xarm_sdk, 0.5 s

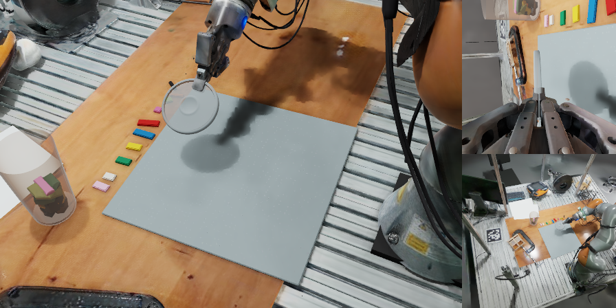R 479 -27 145, -1 86 -51, 2 -51 -86, 3. Camera 67 565 739, 35 -57 -74, -89 -46 -6
arm.set_servo_cartesian([479.1, -26.9, 144.6, -120.4, -0.8, 0.9])
arm.set_gripper_position(32)

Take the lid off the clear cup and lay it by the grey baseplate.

arm.set_servo_cartesian([421.0, -109.1, 101.3, -123.1, -0.1, 0.1])
arm.set_gripper_position(0)
